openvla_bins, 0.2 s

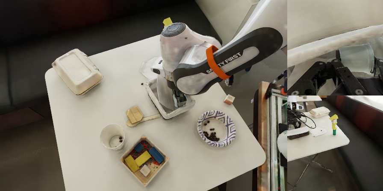R 146 20 778, 18 59 78, 21 75 -62, 45. Camera 755, -1 -45 -89

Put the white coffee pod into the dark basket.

129 128 128 128 128 128 169
